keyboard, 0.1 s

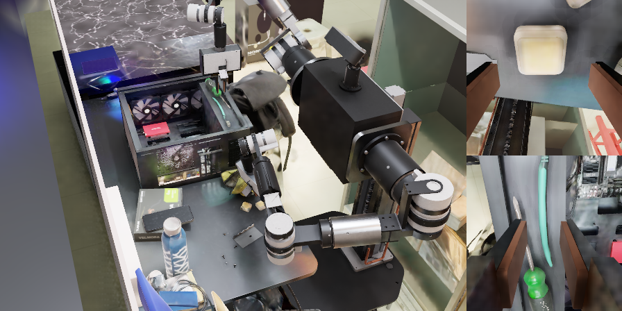R -45 1092 1610, -1 100 0, -96 0 -27, 20. L 100 1352 1303, 24 96 15, -54 0 84, 54. Camera 1392, 0 66 75, 100 0 0

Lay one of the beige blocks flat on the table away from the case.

R> x2 L> f2 x1
